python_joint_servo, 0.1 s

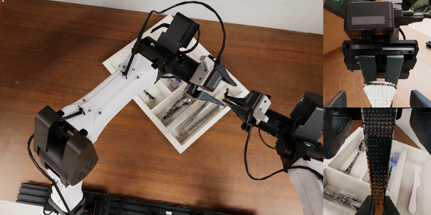R joints -9 81 46 -7 -66 -55, 344 -147 216, 45 85 -28, 89 -39 24, 9. L joints -30 121 107 -40 75 69, 343 -126 268, -34 -92 -20, -89 39 -25, 54. Camera 152 6 747, 26 4 -96, 15 -99 0
right.servo_j([-0.161, 1.418, 0.802, -0.115, -1.151, -0.952])
right.gripper.move(0.009)
left.servo_j([-0.529, 2.115, 1.872, -0.693, 1.304, 1.201])
left.gripper.move(0.054)

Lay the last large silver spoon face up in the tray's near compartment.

right.gripper.move(0.000)
left.servo_j([-0.534, 2.111, 1.861, -0.678, 1.300, 1.179])
